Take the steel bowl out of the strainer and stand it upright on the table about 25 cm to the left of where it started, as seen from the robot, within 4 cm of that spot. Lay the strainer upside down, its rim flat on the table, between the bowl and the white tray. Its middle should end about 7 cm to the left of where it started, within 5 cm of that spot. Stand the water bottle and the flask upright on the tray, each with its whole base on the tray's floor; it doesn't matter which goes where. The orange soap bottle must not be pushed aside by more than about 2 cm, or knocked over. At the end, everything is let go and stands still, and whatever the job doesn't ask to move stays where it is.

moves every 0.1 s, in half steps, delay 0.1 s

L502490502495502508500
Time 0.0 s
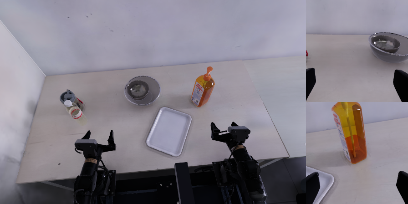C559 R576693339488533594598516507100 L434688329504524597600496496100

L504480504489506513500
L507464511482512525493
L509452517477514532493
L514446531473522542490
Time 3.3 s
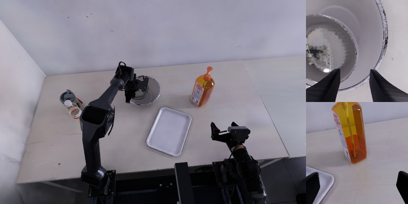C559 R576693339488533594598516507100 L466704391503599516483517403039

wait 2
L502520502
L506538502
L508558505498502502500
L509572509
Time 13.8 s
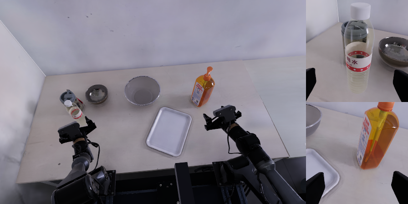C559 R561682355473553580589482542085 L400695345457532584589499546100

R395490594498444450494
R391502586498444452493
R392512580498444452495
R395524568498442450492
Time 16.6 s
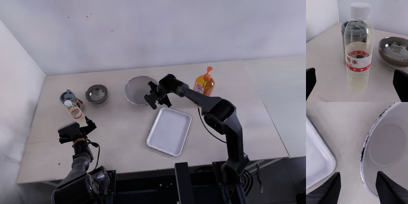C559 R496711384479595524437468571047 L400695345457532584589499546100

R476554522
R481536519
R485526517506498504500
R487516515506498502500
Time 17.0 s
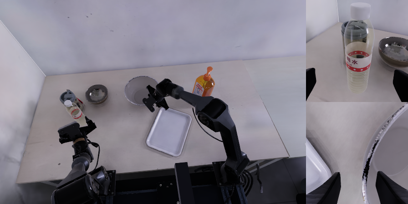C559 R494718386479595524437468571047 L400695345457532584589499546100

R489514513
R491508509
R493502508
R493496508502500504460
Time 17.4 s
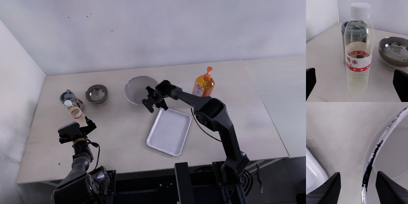C559 R493721387480595525436468570047 L400695345457532584589499546100

R493494508502500504460
R494496506502502504469
R496498504502502502489
R496498504502502502492
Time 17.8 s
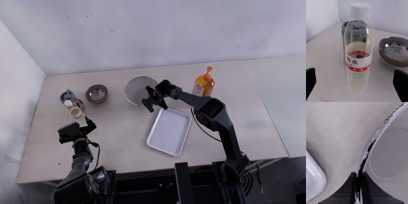C559 R493720387479594525436467570008 L400695345457532584589499546100

R498500504502500502492
R498500502502500502492
hold
hold
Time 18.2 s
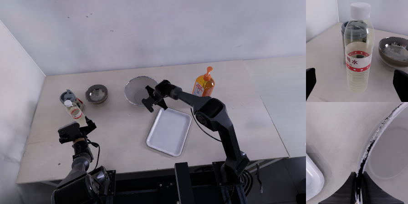C559 R492720388478594526436466569008 L400695345457532584589499546100

hold
hold
R498492500500508504492
R496484504499516510492
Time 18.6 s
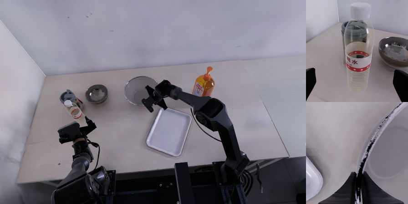C559 R492720388478594527437465570008 L400695345457532584589499546100

R489478507501528518492
R485474511502538526492
R477470514503548536492
R470464520503554544493
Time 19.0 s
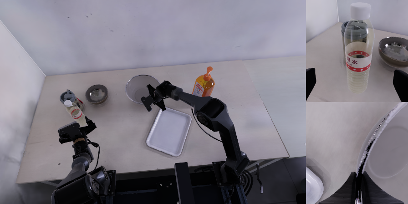C559 R491719389474591531456460580008 L400695345457532584589499546100

R466462522502556550493
R464460521502558554493
R464456521498556556493
R464452521498554558493
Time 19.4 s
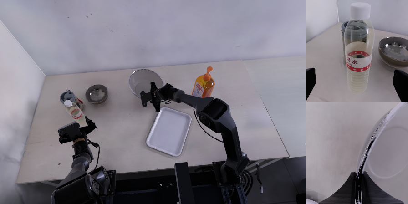C559 R487716392463583541496454589008 L400695345457532584589499546100

R464448523495552560493
R464444523493550562493
R464440523493546564493
R466438522491544566493
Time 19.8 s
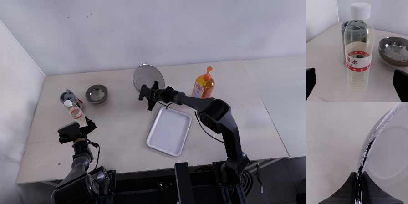C559 R483711396451571551539466585008 L400695345457532584589499546100

R464432521489542567493
R466428522489542567493
R466422520487538569493
R466418520487536569493
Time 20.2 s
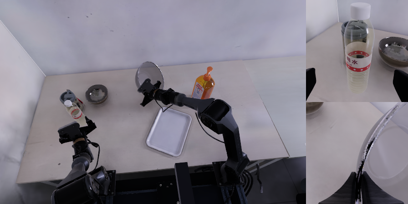C559 R479705398444559558565488575008 L400695345457532584589499546100

R468414520485532571493
R468412520485528571493
R466412520485524571493
R466410520484520573493
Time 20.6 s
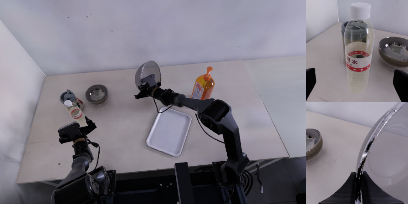C559 R475697401437544564577524559008 L400695345457532584589499546100

R464412519484518575493
R464416519484516575493
R464428519482512573493
R466436520482510573493
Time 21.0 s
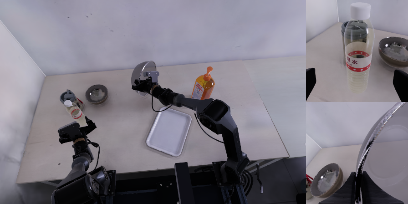C559 R471688404431526568567560544008 L400695345457532584589499546100

R466444520480506575493
R467448518480504575493
R467458516480500575493
R467464516480498575493
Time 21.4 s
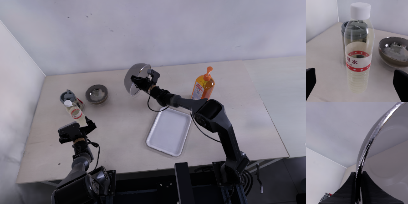C559 R466685408429509569539587529008 L400695345457532584589499546100

R469474514480494573493
R469482512483492571493
R473494510485490561493
R477502506488490553493
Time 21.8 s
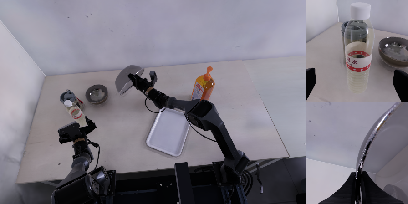C559 R462686411428490569503599517008 L400695345457532584589499546100

R482506503491492537493
R486510499494494526493
R488506497499496514493
R490502497500496506493
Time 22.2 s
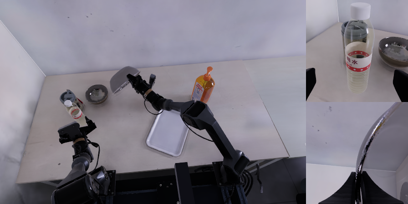C559 R460688411429481568485598512008 L400695345457532584589499546100

R492500497
R492498497
R492498497
R492498497
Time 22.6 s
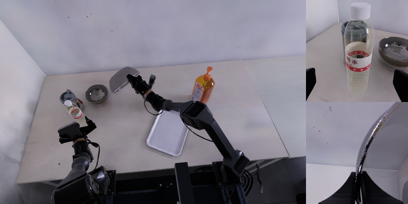C559 R460688411429480567484598512008 L400695345457532584589499546100

R494498498
R494498498
R496498498
hold
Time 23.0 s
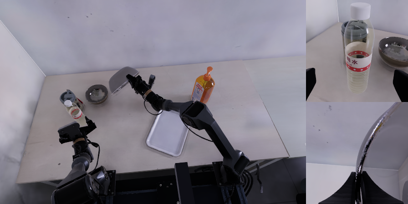C559 R459688411428480567484598512008 L400695345457532584589499546100

hold
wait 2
R511506491494502494516
R522514480487502487516
R534526469480502476534
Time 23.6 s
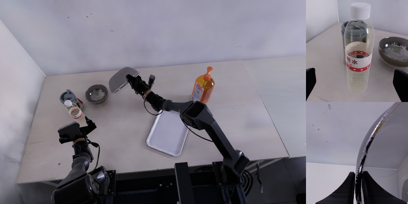C559 R460689409428484567486599510022 L400695345457532584589499546100

R543536463476502472524
R547544465472502468536
R545550467470502468526
R538558473470502468539
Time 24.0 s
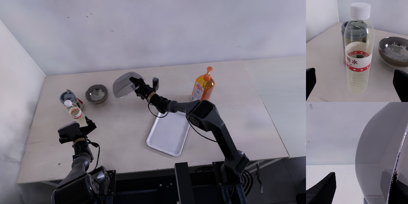C559 R466695403427506568503600494070 L400695345457532584589499546100

R532564476470502468528
R523570484474500472515
R519574487478500474500
R513574493482500479500
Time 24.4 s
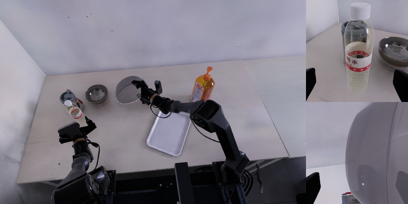C559 R470705400430527565519596480099 L400695345457532584589499546100

R510578499483502481500
R508576501485502485500
R504566504489500487500
R502548504493500491500
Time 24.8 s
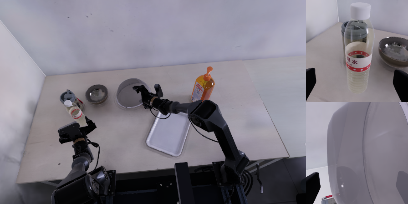C559 R471717399433540562528592471099 L400695345457532584589499546100

R502534504496502496500
R504518504
R504508504
R502500506
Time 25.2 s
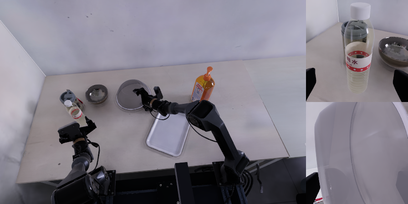C559 R471722398434543561530590469099 L400695345457532584589499546100

R502498506
R502498506
R504498504
R504500504
R502498504
hold
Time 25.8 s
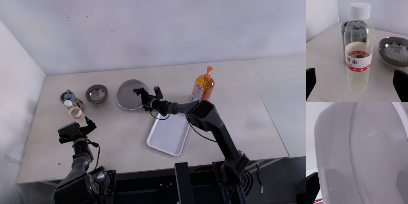C559 R471722399434543562530590469099 L400695345457532584589499546100

hold
hold
R509498493
R519498481
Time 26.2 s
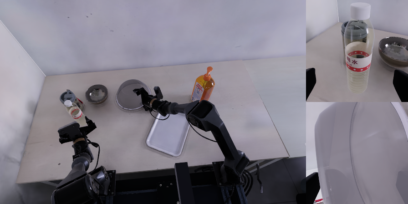C559 R471722398434542562530591470099 L400695345457532584589499546100

R537498467
R547496455
R562484449
R572476443
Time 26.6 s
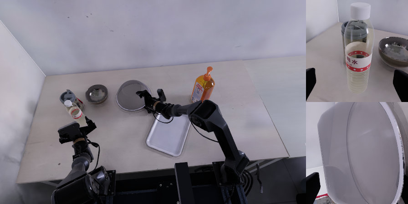C559 R478722392434543562530590469099 L400695345457532584589499546100

R589464439500504500500
R603458436
R620454431498508500500
R628452425498510500500
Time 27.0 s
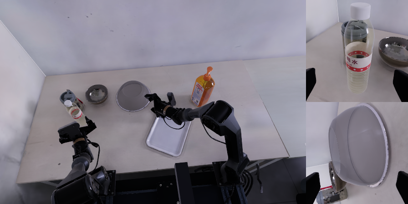C559 R496712380436542564528591469099 L400695345457532584589499546100

R632452420498510500500
R635452418498512500500
R637454418498514498500
R637456416498514498500
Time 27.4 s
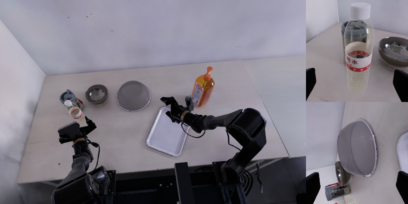C559 R515702369439539569525592470099 L400695345457532584589499546100

R639462414496516496500
R641468414492520495500
R635474414490522495500
R629480415490522495500
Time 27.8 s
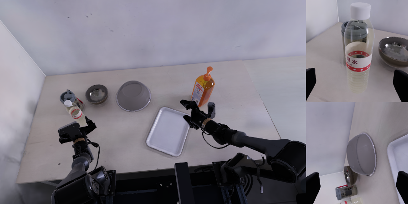C559 R537690356446536576519593469099 L400695345457532584589499546100

R612490424488522493500
R597498435488520493500
R576506452488518493500
R561510462490516493500
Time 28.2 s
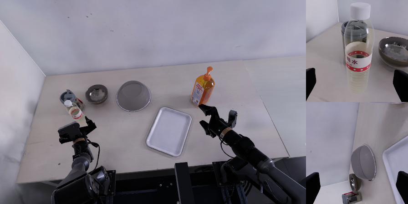C559 R553684346456536582516593468099 L400695345457532584589499546100

R538514479490510495500
R519512489492504497500
R508510495494502498500
R506508496
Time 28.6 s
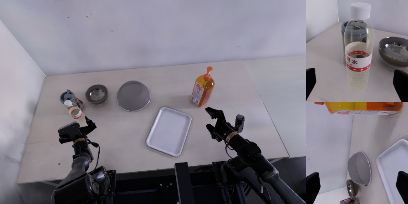C559 R557685343459538583515592465099 L400695345457532584589499546100

R504508496
R504508496
R504508498
R502504498
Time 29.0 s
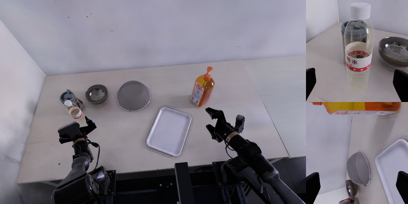C559 R558685343460540583516592463099 L400695345457532584589499546100

hold
hold
hold
hold
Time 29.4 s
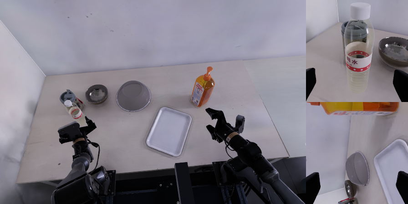C559 R558686343460540582516591463099 L400695345457532584589499546100

hold
L493508516
L488516531
L480520557502502502500
L472518576506504502500
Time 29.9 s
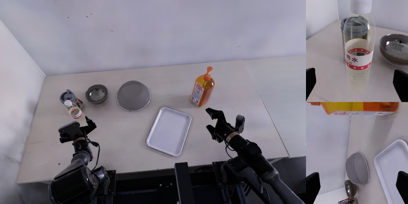C559 R558686343460540582516591463099 L399700349457536583589500546100

L470512578508504503500
L470508572508502503500
L478506558506502502500
L480504549
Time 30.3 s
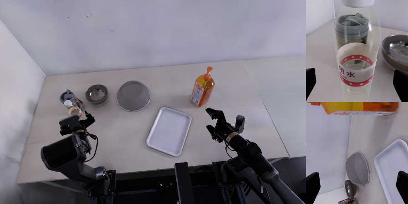C559 R558686343460540582516591463099 L394703360458534584589500545100

L483500539
L488498531
L490496525
L492496521
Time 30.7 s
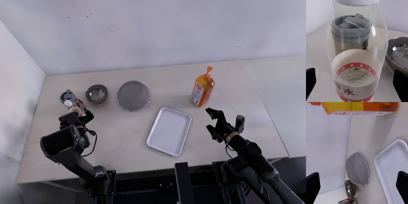C559 R558686343460540582516591463099 L391705364458534584589500545100

L495494516
L497492512
L499490508504500502460
L499490508504500502460
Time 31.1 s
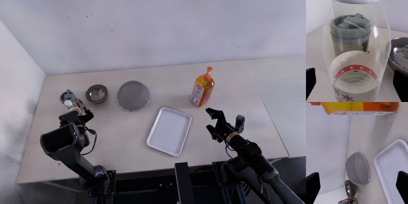C559 R558686343460540582516591463099 L391706365458534584589500545085

L499490508504500500460
L499492508504502500471
L500492506502500500482
L500492506502500500482
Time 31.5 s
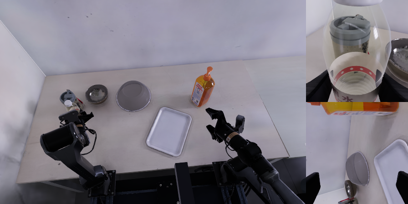C559 R558686343460540582516591463099 L391705366458534584589500545055

L500494504502500500482
L500494504
L500494502
L500494502
L500494502
L500494502
L500496502
L500496502
L500496500
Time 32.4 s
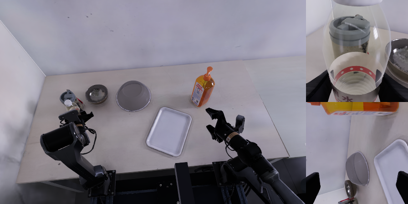C559 R558686343460540582516591463099 L391705366458534584589500545055

L500496500
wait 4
L505480492
L509462487
L526436476502504502490
L538418471504508504490
L578424476502522504490
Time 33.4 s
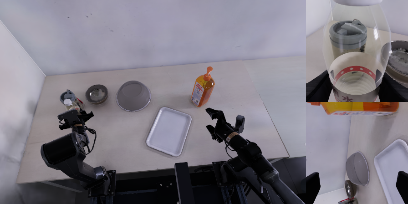C559 R558686343460540582516591463099 L396696362461534585591499542054

L611440484502534504490
L643464495500546504490
L656480502500554504490
L662486506502558504490
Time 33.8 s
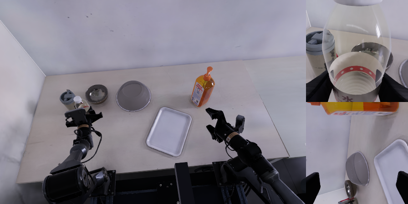C559 R558686343460540582516591463099 L417691361481535592598498521054

L660486506504558504490
L662482508506558502490
L662480508506556502490
L662478510508554503490
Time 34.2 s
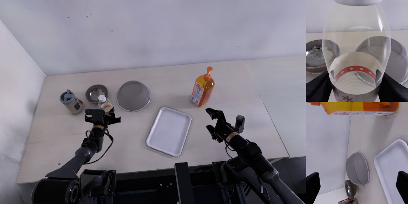C559 R558686343460540582516591463099 L444691361514536592599498486054

L661478514508552503490
L663478516508550501490
L665474517510548499490
L665470517510544497490
